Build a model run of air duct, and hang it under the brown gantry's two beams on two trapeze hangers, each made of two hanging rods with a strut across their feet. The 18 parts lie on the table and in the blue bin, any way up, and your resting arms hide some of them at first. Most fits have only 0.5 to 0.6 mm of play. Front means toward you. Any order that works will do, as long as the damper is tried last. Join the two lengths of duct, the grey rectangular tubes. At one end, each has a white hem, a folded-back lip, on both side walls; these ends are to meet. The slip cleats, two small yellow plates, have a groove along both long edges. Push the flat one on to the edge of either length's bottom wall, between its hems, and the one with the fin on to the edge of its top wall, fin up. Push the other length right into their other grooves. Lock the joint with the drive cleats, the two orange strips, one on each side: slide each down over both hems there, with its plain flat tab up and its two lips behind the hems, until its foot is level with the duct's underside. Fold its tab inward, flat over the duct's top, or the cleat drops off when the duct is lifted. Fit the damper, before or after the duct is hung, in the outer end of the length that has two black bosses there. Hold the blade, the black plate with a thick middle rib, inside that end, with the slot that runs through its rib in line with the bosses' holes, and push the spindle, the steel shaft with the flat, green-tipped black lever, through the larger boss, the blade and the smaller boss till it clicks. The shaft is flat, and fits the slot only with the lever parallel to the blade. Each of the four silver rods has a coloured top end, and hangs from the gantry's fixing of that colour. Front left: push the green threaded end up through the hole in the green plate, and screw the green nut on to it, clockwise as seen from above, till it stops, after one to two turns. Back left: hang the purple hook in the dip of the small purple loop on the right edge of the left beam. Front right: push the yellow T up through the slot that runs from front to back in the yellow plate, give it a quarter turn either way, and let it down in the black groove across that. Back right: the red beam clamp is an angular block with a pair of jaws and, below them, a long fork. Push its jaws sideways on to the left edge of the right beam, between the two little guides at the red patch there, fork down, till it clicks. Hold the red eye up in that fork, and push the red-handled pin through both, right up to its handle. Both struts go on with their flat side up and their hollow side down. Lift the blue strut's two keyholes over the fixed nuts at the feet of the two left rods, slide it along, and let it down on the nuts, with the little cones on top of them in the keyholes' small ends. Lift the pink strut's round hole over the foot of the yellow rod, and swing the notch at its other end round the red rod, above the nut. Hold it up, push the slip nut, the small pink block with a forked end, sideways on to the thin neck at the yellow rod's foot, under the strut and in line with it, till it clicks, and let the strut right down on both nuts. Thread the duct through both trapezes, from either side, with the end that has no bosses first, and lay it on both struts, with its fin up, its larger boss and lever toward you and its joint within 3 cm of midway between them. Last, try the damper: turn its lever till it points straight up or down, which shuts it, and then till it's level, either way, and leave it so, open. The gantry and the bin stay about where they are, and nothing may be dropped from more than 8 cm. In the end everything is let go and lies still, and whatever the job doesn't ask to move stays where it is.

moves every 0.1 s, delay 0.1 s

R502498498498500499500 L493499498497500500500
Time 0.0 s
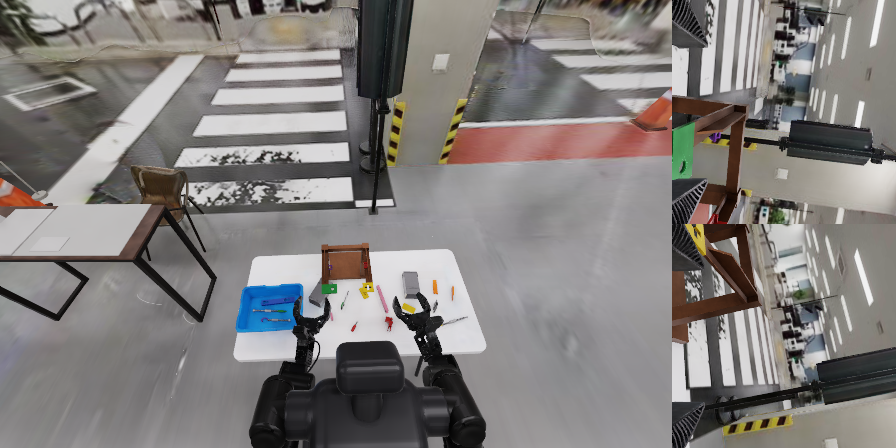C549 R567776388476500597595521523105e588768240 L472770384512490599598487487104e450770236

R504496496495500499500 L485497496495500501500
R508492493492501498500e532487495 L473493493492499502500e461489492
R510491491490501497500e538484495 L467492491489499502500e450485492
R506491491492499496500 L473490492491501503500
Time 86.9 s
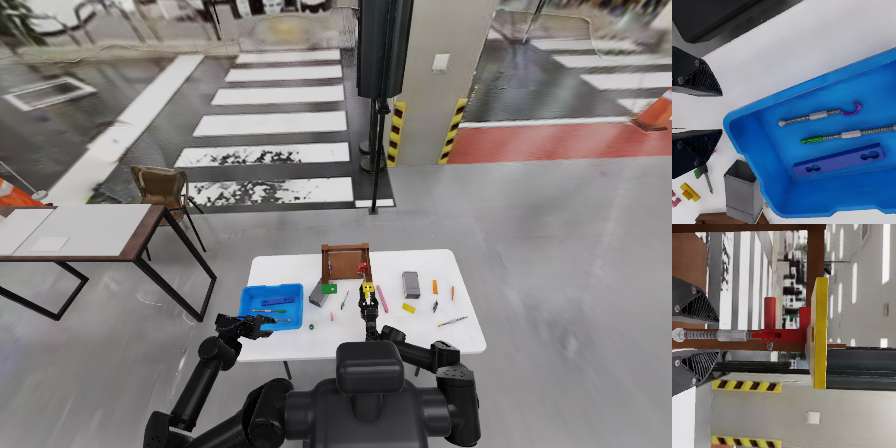C549 R530805411497498600600498503024e590765307 L424799359533589531519462590030e390733255

L494521521493493500500e500509531
L493523517492494503500e507520527
L493527521492494504500
L491528524492495506500
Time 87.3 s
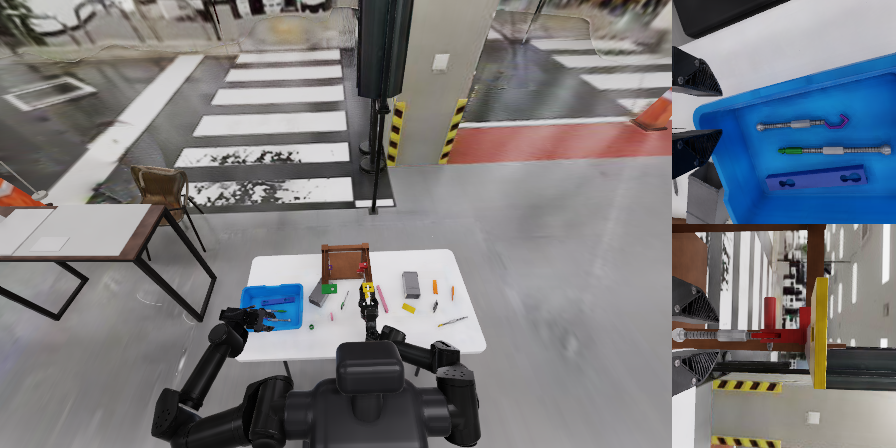C549 R530805411497498600600498503024e590765307 L421808366529593524512472595030e390736266

L489530521491495507500
L490530520491496508500e518523535
L490529519492496508500
L494517512496497505500
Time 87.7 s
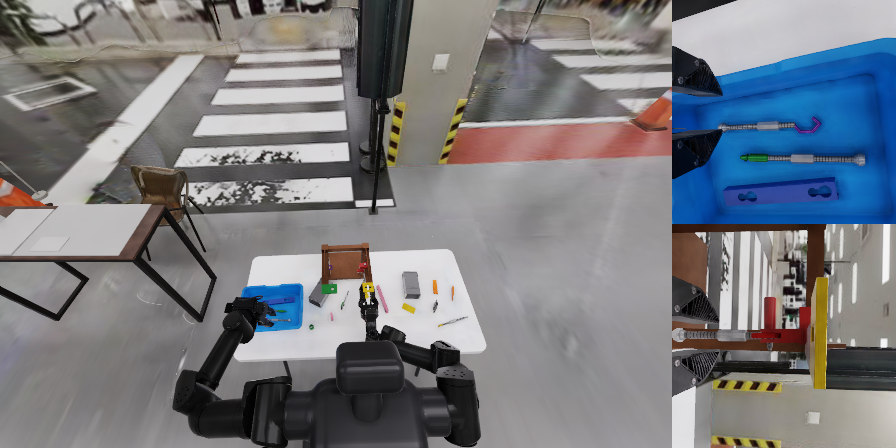C549 R530805411497498600600498503024e590765307 L417821374517598512508487599030e395744281

L494514510496498505500
L491517510495498506500
L493518509496498505500e508500522
L492514507497498505500e504496518
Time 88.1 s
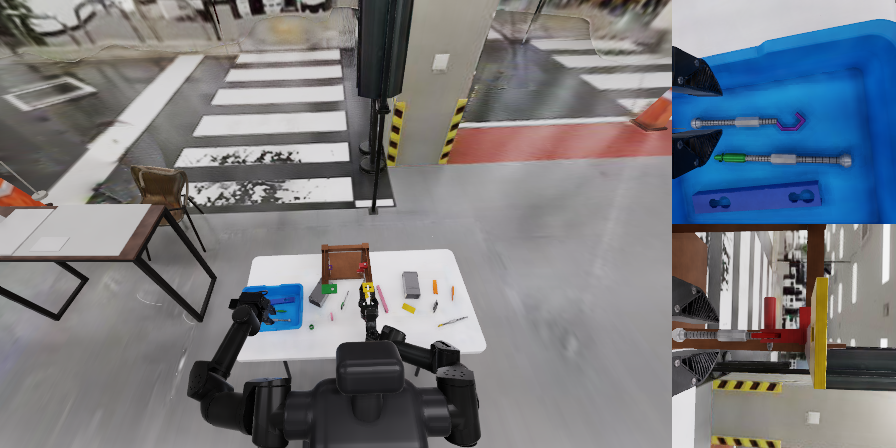C549 R530805411497498600600498503024e590765307 L415828378511599507507492599030e400747289

L492511505497499505500
L495508505497499503500
L496507503498499502500
L495506504498499503500
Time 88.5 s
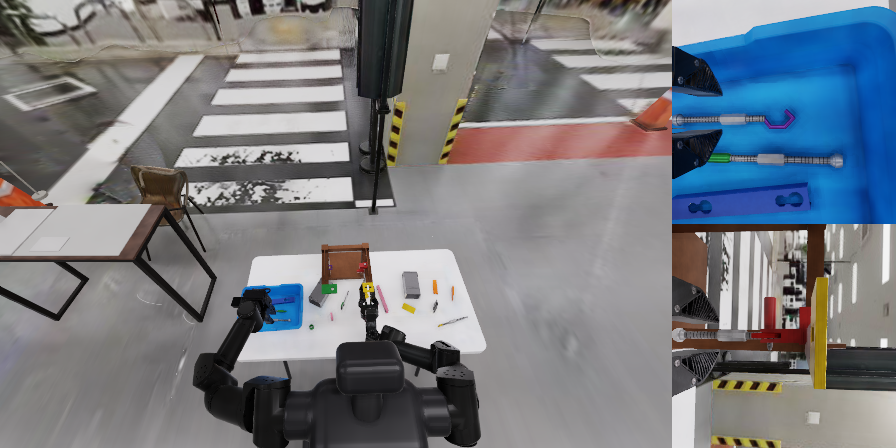C549 R530805411497498600600498503024e590765307 L414831380506600504506496600030e402747294

L495507503498500503500e501496510
L496507503498500503500e501494510
L493506503498499503500
L495504502
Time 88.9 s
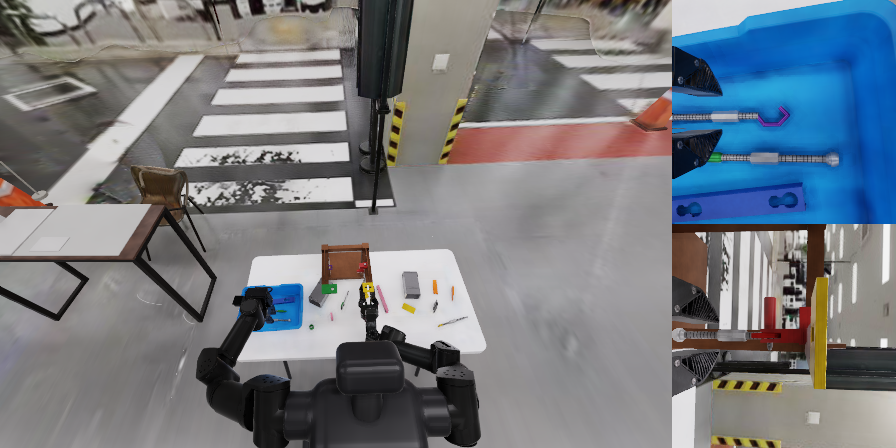C549 R530805411497498600600498503024e590765307 L413833381503600501506499600030e403746297

L497501501
L497500500
L498500500
L498501499
L498501499
L498500500
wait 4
L496496499501502500500
L493492499502505501500
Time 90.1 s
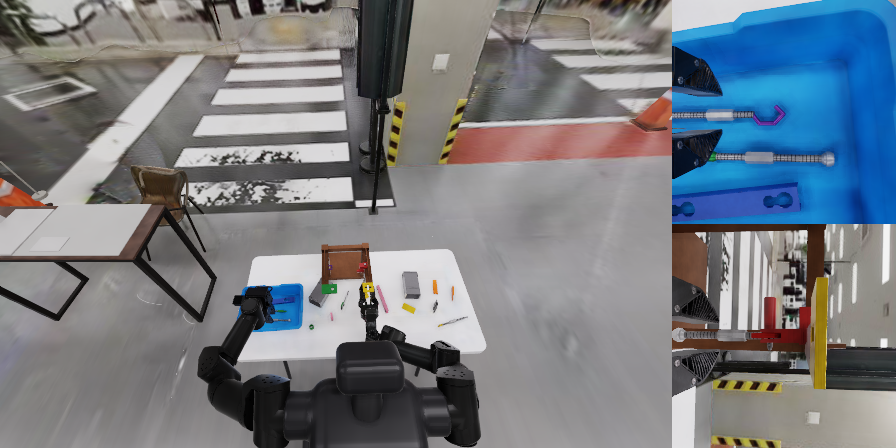C549 R530805411497498600600498503024e590765307 L411834381502600501506499600030e402745298

L490485498504510500500
L489480497505514500500
L487476495506516501500
L492476495506517501500
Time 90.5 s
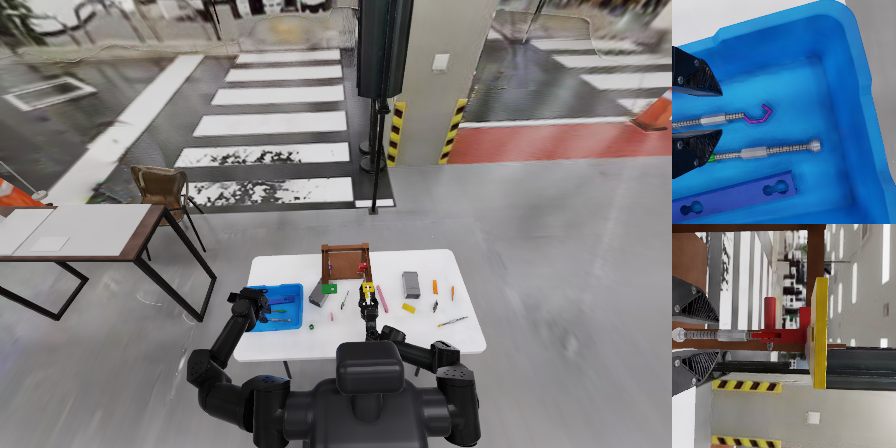C549 R530805411497498600600498503024e590765307 L406826380501600507524493597030e396739293

L496477493506518501500
L499477492505518501500e482473486
L502478490505518502500
L504480489505518503500
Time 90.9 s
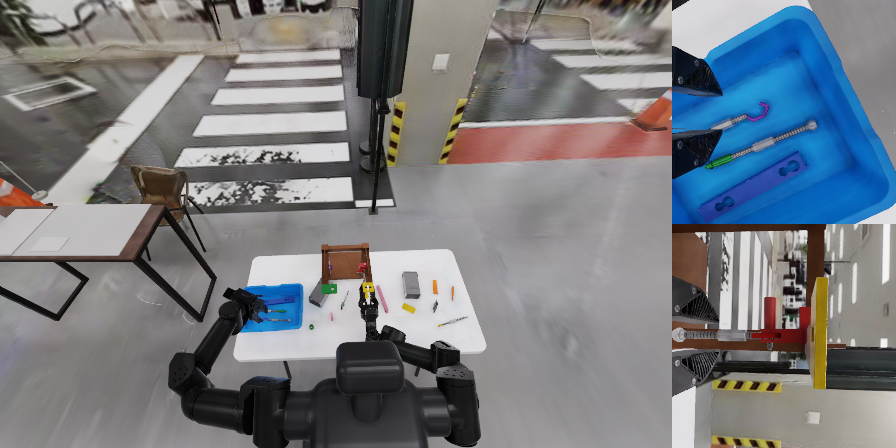C549 R530805411497498600600498503024e590765307 L404817377502599515547486587030e389729287

L508483487504519503500
L510483486504518503500
L513484485504518503500
L515486484503519504500
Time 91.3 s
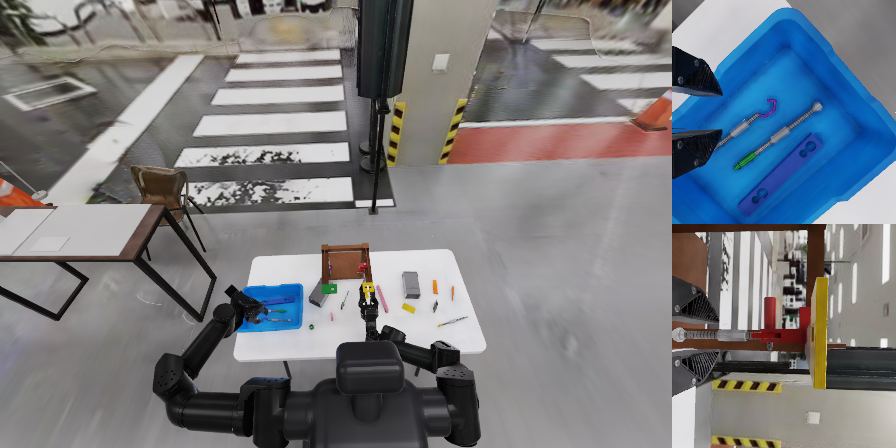C549 R530805411497498600600498503024e590765307 L407810372501598520568484571030e385720282

L518488483502519504500
L520489482502518504500
L522492480502518504500
L524493479502519504500
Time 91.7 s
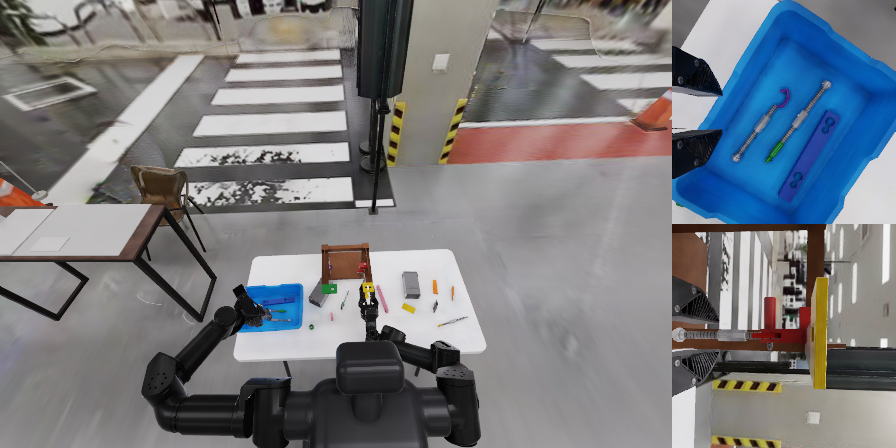C549 R530805411497498600600498503024e590765307 L414806366500597524585488551030e383713279

L526495477501519504500
L526496477501519504500
L527498477500518504500
L525499478500516504500
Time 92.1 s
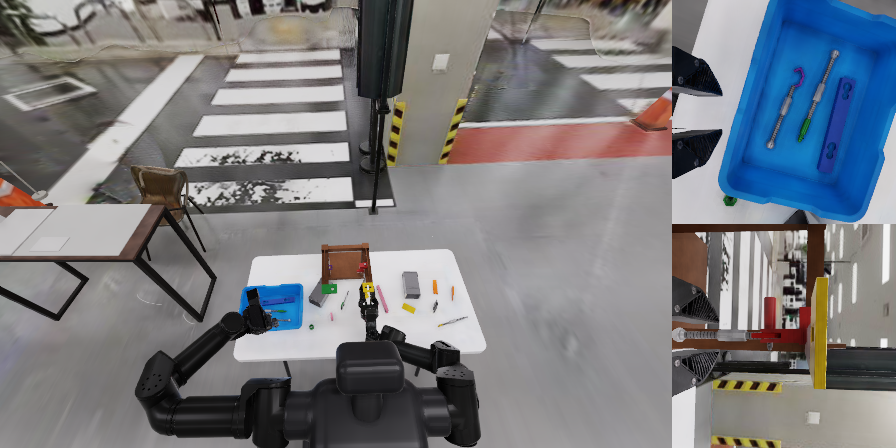C549 R530805411497498600600498503024e590765307 L424804357500597525596493527030e382708277

L519500484500511503500
L516501487500509502500
L515501489500508502500
L515502488499507501500
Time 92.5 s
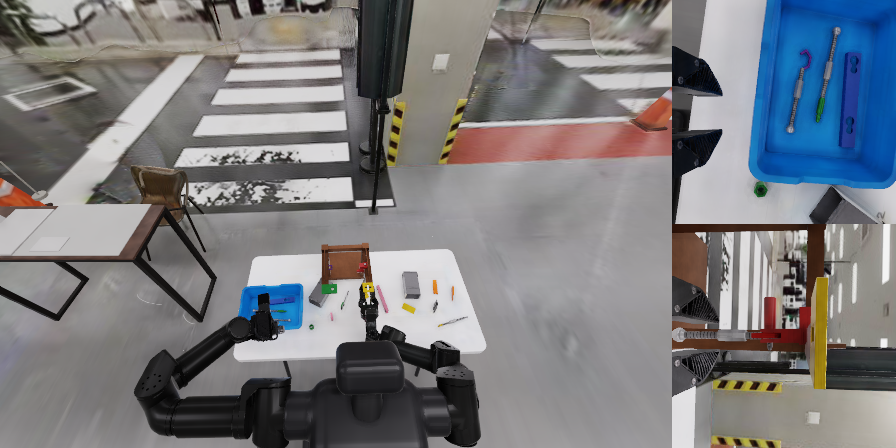C549 R530805411497498600600498503024e590765307 L429804353499597526599497515030e382708277

L512501491499506501500
L510501493500505501500
L508500495500504500500
L507501495500503500500
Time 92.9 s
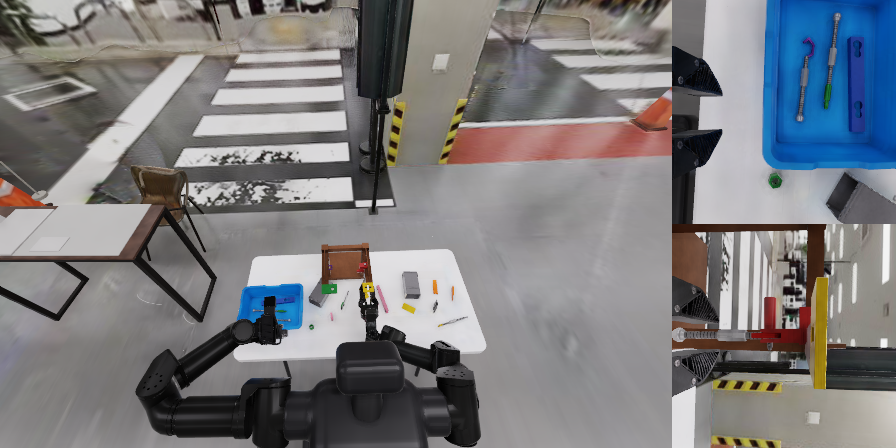C549 R530805411497498600600498503024e590765307 L433804350499597526600499507030e382709277

L508501495500503501500
L509502494500504501500
L509501494499504500500
L506501495
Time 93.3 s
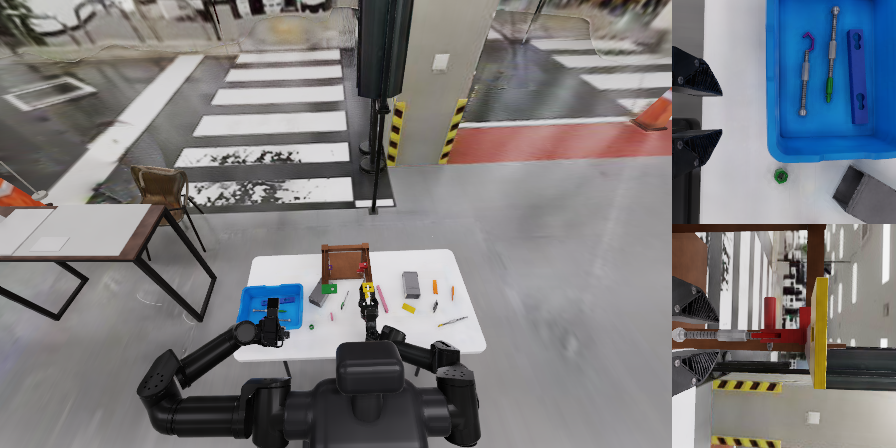C549 R530805411497498600600498503024e590765307 L435805348498597526600501503030e383710278

L504500498
L503500499
L503500499
L503500499
L503499499
L502499499
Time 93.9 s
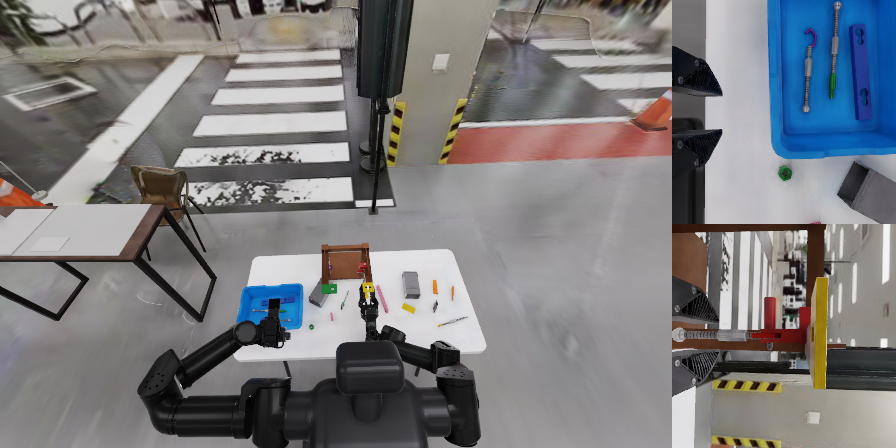C549 R530805411497498600600498503024e590765307 L436805348499597525600501502030e383711278

hold
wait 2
L499500502500503500500
L498500504500505500500
L493500510500509501500
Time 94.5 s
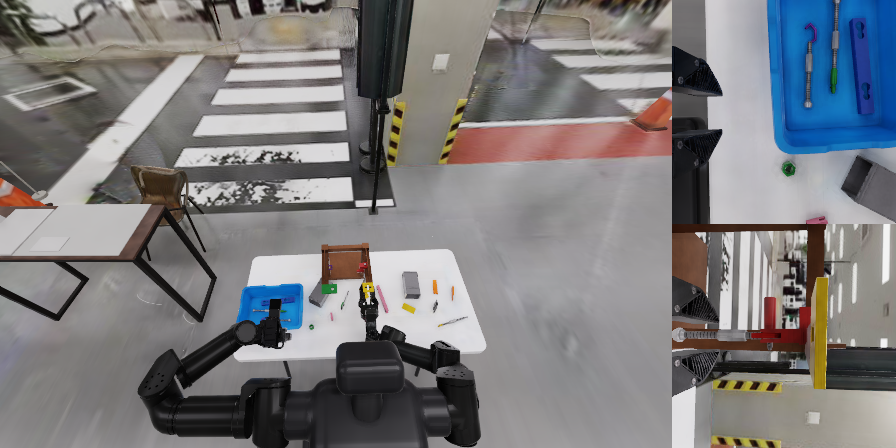C549 R530805411497498600600498503024e590765307 L436805348500597525600500498030e383712279

L491500514499514501500
L489500517499516501500
L489501518499516500500
L489503518499516500500
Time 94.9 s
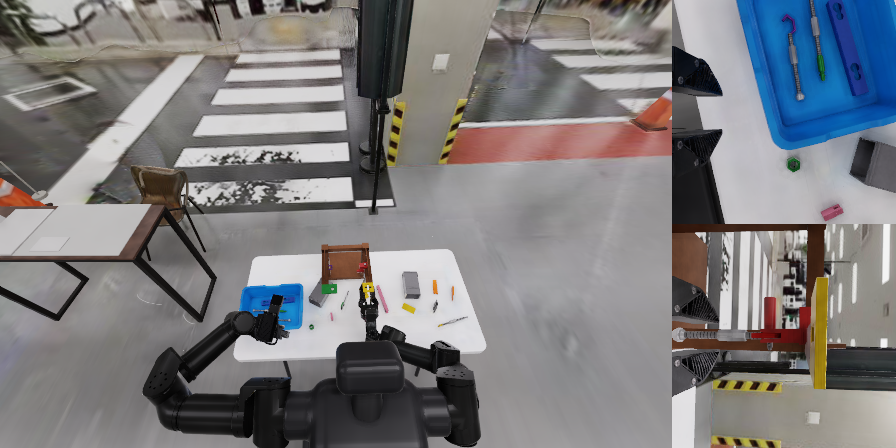C549 R530805411497498600600498503024e590765307 L434805352505597522597500477030e384716282

L489504518499517501500
L490504517499517501500
L491504517499517500500
L491506517499517500500
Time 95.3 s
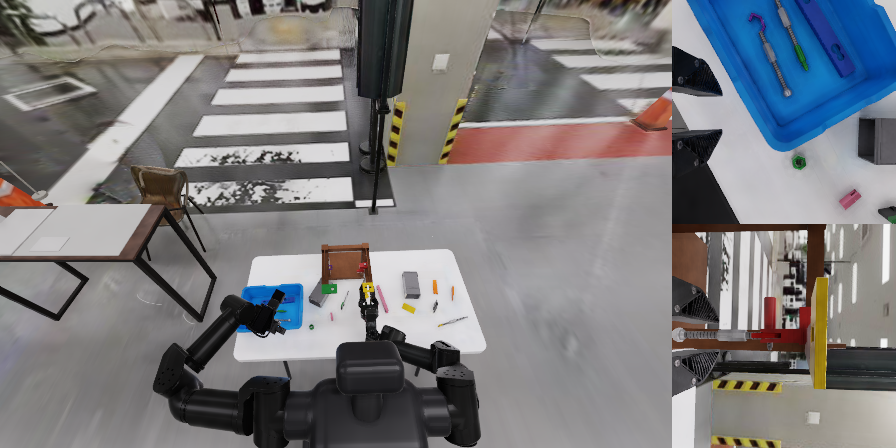C549 R530805411497498600600498503024e590765307 L429808359510598518587500450030e387722288

L492507515498517501500
L494509512498518501500
L494510512498518500500
L492512511498518500500
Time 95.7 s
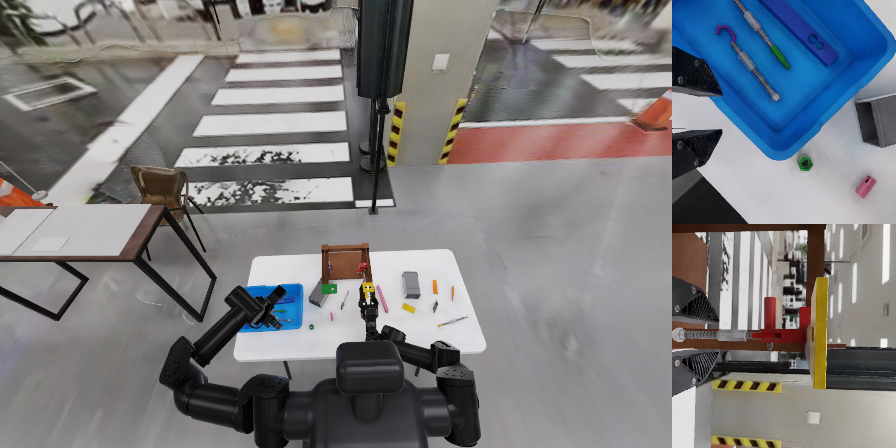C549 R530805411497498600600498503024e590765307 L426811366514598513571499429030e388722292

L489514511498517501500
L488515511498517502500
L489516512498518501500
L490517512497518501500
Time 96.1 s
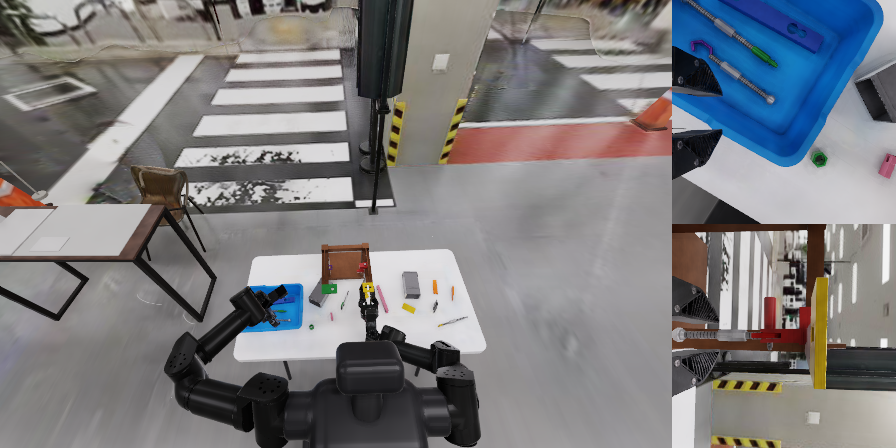C549 R530805411497498600600498503024e590765307 L423816371516598507549498413030e389722295

L488518512497517501500
L489519513498517501500
L486519514498517501500
L488520513498516501500
